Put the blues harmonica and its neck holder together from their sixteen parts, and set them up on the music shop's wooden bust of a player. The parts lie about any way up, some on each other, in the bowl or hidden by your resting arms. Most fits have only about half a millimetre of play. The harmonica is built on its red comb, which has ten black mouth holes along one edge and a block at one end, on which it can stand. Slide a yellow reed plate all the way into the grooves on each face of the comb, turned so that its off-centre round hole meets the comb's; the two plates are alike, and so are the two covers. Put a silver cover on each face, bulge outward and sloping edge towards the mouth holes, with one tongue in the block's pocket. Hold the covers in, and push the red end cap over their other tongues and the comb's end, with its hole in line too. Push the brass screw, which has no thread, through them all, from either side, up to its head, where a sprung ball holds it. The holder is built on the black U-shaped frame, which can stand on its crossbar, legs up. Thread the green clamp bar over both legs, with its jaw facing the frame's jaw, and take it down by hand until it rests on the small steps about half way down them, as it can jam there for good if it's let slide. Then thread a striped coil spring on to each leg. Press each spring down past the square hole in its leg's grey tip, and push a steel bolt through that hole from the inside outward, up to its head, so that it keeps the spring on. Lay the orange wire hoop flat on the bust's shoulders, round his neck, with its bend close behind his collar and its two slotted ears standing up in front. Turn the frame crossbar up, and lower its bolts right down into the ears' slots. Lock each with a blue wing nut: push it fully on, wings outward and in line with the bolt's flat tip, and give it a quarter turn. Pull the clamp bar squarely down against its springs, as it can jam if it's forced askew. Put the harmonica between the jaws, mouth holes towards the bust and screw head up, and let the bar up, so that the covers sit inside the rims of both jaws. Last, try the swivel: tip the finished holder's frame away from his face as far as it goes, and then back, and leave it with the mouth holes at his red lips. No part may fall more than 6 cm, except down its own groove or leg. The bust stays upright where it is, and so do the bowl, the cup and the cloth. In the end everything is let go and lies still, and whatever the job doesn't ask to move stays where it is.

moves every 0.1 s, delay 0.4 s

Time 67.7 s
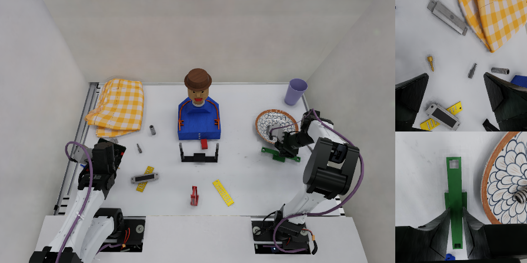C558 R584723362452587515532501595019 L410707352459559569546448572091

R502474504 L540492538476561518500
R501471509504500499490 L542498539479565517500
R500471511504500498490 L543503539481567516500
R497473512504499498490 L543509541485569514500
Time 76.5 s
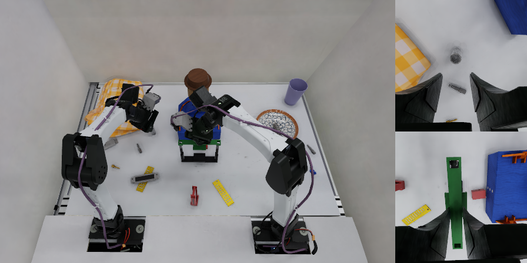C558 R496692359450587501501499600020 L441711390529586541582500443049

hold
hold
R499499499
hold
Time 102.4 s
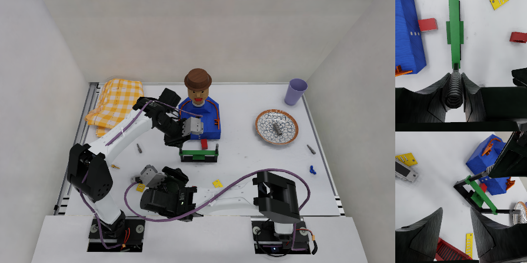C558 R474699330473544586565443550046 L482695358554584498497499400020

L501506501
L501505501
L501503501
hold
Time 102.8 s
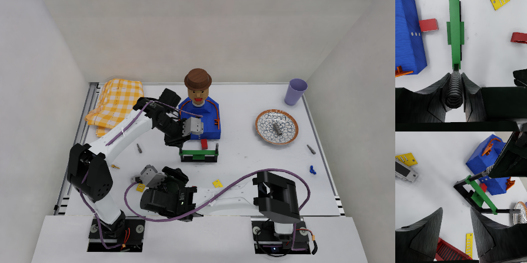C558 R474699330473544586565443550046 L482696359554584498497500400020

hold
hold
hold
L500510500
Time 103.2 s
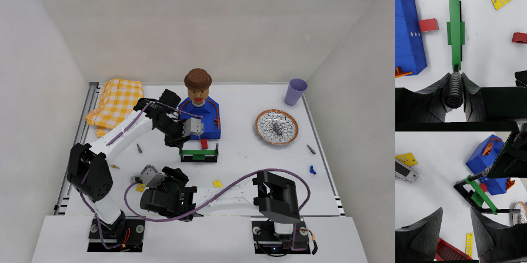C558 R474699330473544586565443550046 L482696359554584498497500400020

L500517500
L500522500
L500517501
L501512502
L501511502
L500513501
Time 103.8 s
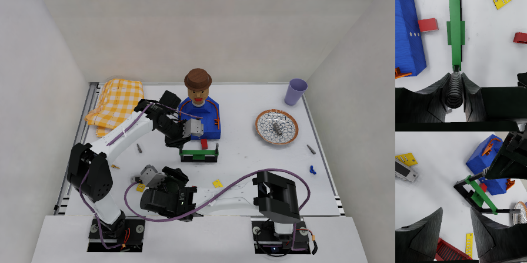C558 R474699330473544586565443550046 L482699359554584498497500400020

L500513501
L500513501
L500514501
L500514500
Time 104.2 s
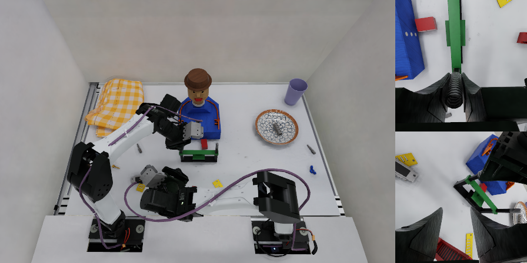C558 R474699330473544586565443550046 L482703359555584499497500400020

L500511501
L500508501
L500506500
L500506500
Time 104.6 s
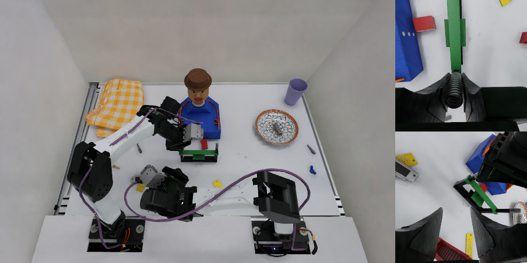C558 R474699330473544586565443550046 L482705359555584499497501400020

L500506500
L500506500
L500506500
L500504500
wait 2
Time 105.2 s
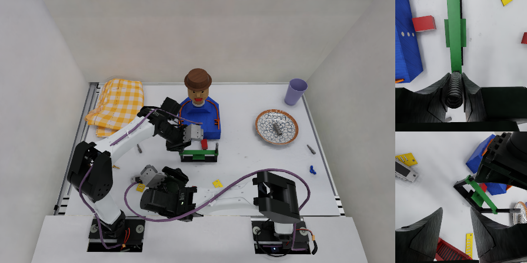C558 R474699330473544586565443550046 L482706359555584499497501400020

hold
L500500500500500499529
L500500500500500499529
L500500500500500499527
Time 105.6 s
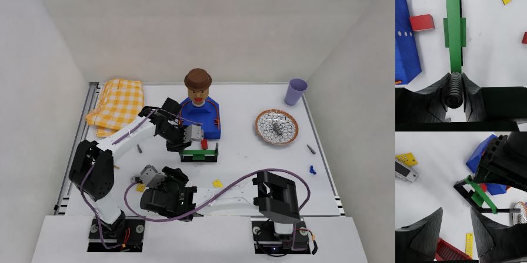C558 R474699330473544586565443550046 L482708359554584498497500400020

hold
hold
hold
hold
hold
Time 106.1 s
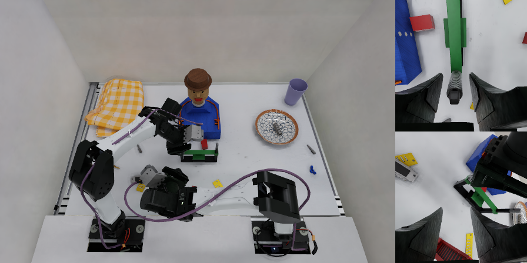C558 R474699330473544586565443550046 L482708359554584498497500400048

hold
hold
hold
R500500500500500500487 L496495500
R500500500500500500487 L492490501
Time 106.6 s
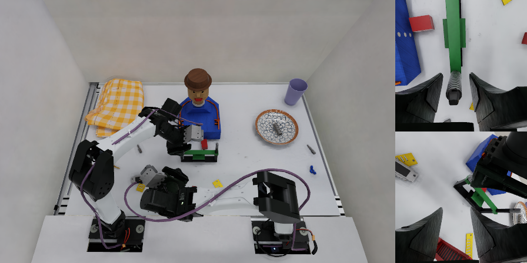C558 R474699330473544586565443550046 L482708359555584498497500400048

R500500500500500500490 L490486501501499500500
L487482501
L488478501
L489473500
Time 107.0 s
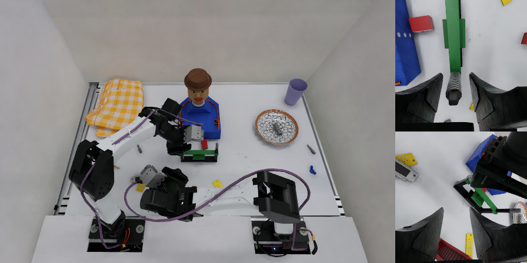C558 R474699330473544586565443550039 L482708359555583498497499400048

L489469501503501499500
L490467503503501499500
L489466503504500499500
L487467502503500499500
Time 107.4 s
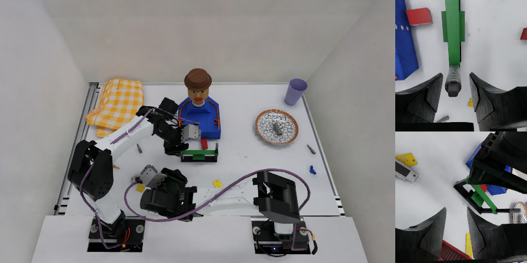C558 R474699330473544586565443550034 L479708358554584497498497400048

L483469501502495500500
L479470502502491501500
L476474503502486503500
L475477504502482504500
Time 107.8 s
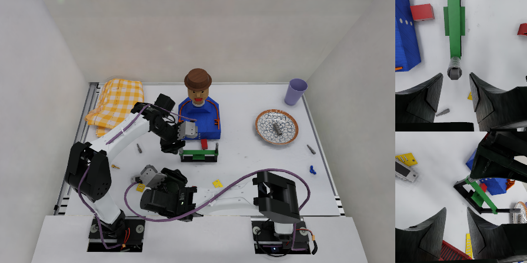C558 R474699330473544586565443550034 L476703359554584497498497400048

L473482504501479505500
L471486504500477506500
L469490503500475506500
L469493502499474507500
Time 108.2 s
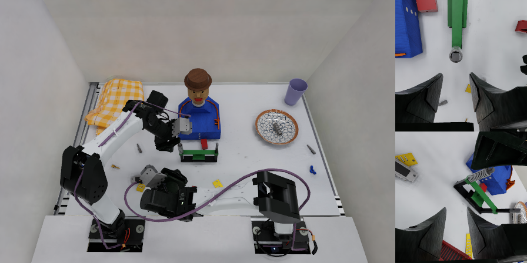C558 R474699330473544586565443550034 L472698359554584500505497400048

L465494502500471507500
L463492504501467506500
L454491504502458506500
L448489504502451506500
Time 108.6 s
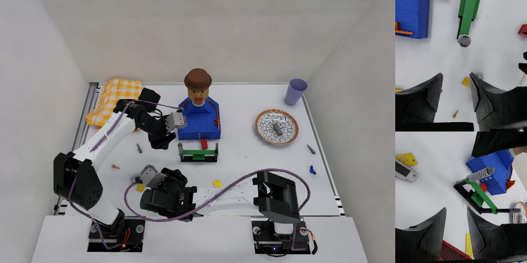C558 R474699330473544586565443550034 L465695360551585510524497403048

L441487504504441504500
L437487504505435502500
R509492520498507500500 L439488502507435501500
R517485540497513500500 L443487502509437500500
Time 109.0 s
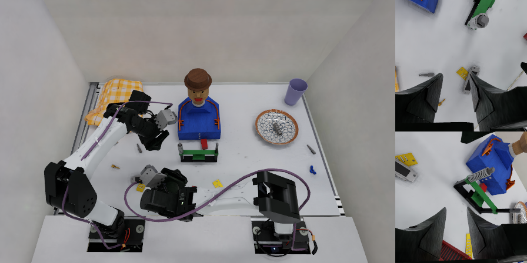C558 R474699330473544586565443550034 L456694359543588521551496414048

R530475559496519499500 L461490505508455500500
R540474567494522497500 L475492507506471501500
R547481562491519493500 L486494508505483502500
R549487556489517491500 L489496508504490503500
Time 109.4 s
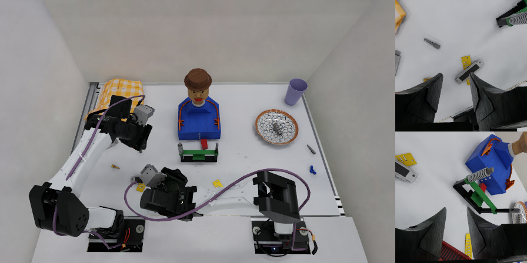C558 R474698333475544586566443549034 L440692358524588541589498454048

R554498553485515490500 L490496507504492503500
R557506553482514489500 L491496506503494503500
R562510552479513491500 L492496505503495503500
R564510550478512493500 L494497503502497503500
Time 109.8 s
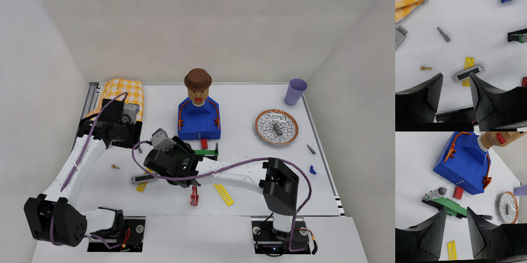C558 R486687355495546589577445533034 L434691358514586549598497478048

R566509543477510495500 L496497502502498502500
R567509538477509497500 L498498501
R568512530476508499500 L500498501
R568516525475507501500
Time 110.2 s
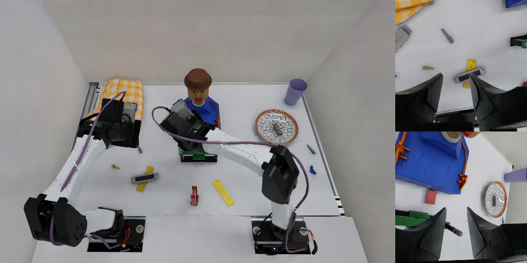C558 R504684375515557581580445524034 L433690359510586551599499483048

R566525518473506502500
R563532513471504504500
R562543508469503506500
R562550505467502508500
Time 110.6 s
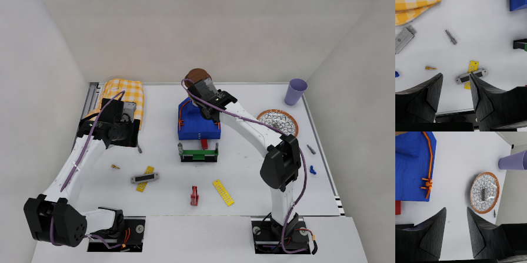C558 R528683391527569567583449520034 L432690360507585552599501485048

R563553500467502512500
R562553496468502514500
R562552489470502518500
R561549484472502521500
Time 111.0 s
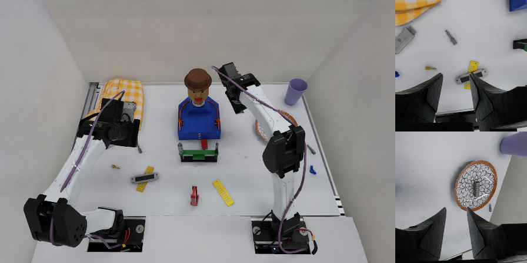C558 R551691399530583546588457521034 L432690360507585552599501485048

R554543480475502523500
R548539478478503524500
R524525480485500519500
R502513483489497514500
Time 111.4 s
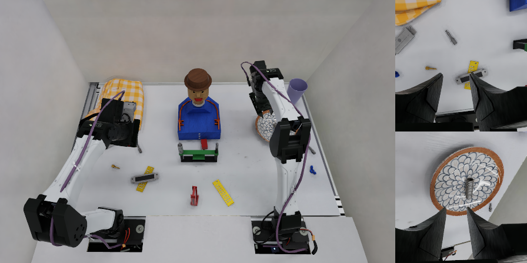C558 R575706400523595519594473521034 L432690360507585552599501485048

R487503487493495510500
R480500492496495508500
R483502493496496506500
R487503492496497505500
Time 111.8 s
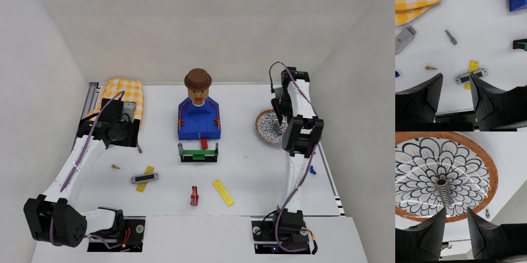C558 R595717397507600502598492516034 L432690360507585552599501485048

R490503492496498504500
R493503494497499503500
R497503495497500501500
R499503496
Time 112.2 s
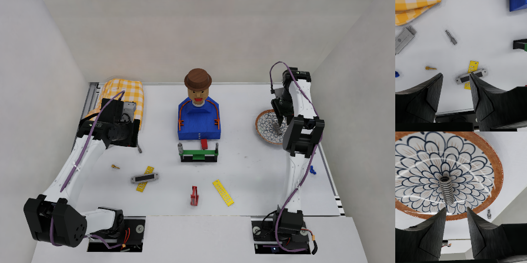C558 R593717396503600501598497518034 L432690360507585552599501485048

R500503497
R500503499
R501503499
R501502500
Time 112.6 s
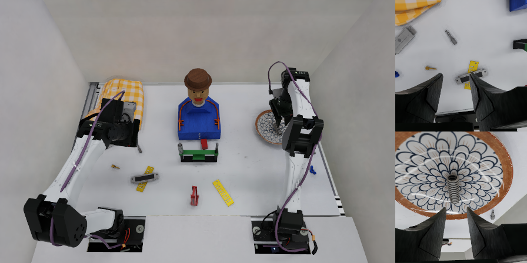C558 R591717395500600499598501520034 L432690360507585552599501485048

R501502500
hold
hold
hold
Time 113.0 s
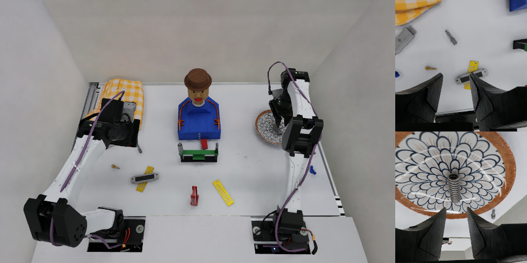C558 R591717395499600498598501520034 L432690360507585552599501485048

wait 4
R498502501502499500500
R496505500503497500500
R496507500503497500500
R497498505506498500500
R500487512510498500500
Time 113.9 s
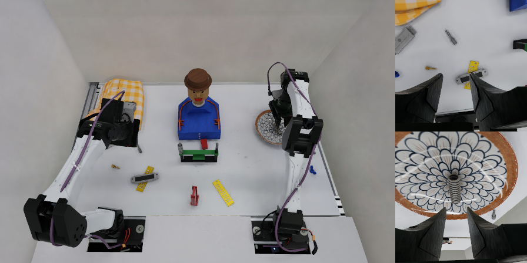C558 R591718394499600497598501520034 L432690360507585552599501485048

R501484512511499500500
R501486509509499500500
R501487508508499500500
R501489509508499500500
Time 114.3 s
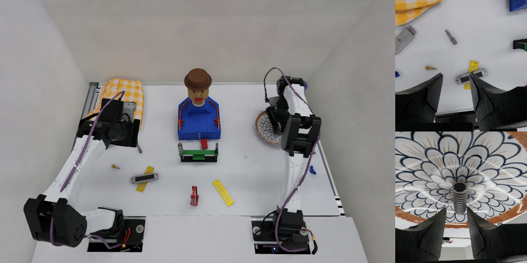C558 R589726391499600491598503521034 L432690360507585552599501485048

R501490508507499500500
R501490507507499500500
R501489508507499500500
R501490507507499500500
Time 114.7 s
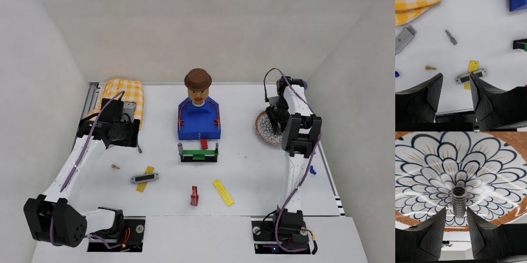C558 R589727392499600494598502521034 L432690360507585552599501485048

R501493507506499500500
R501495507506499500500
R501497507506499500500
R501497507506499500500
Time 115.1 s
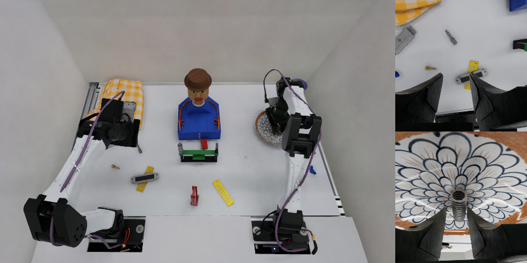C558 R589728392499600494598502521034 L432690360507585552599501485048

R501497508505499500500
R501497507505499500500
R501497507505499500500
R501497507505499500500
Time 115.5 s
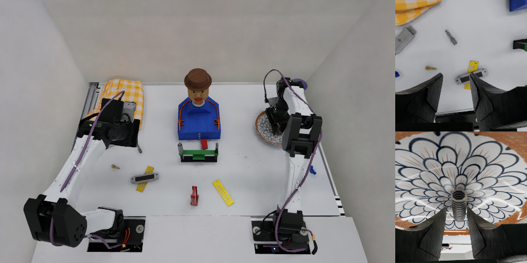C558 R589728392499600495598502521034 L432690360507585552599501485048

R501497507505499500500
R501497507504499500500
R501497507504499500500
R501497507504499500500
R501497507503499500500
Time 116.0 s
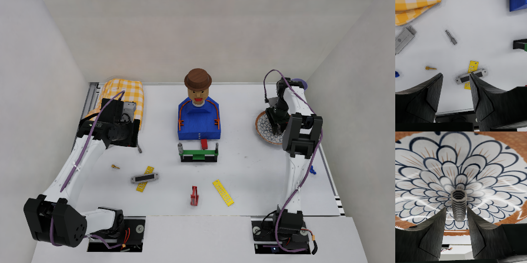C558 R589728392499600496598502521034 L432690360507585552599501485048

R500497506503499500500
R500495504502499500506
R500493504502499500506
R500491502501500500505
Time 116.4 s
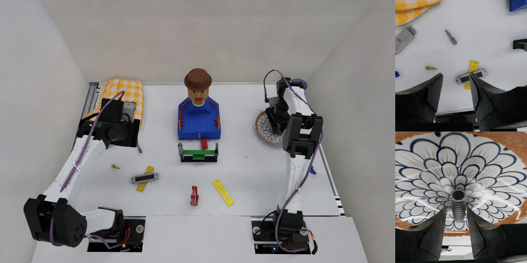C558 R590728393499600498598501522034 L432690360507585552599501485048

R500489501
R500487500
R500485500
R500484498
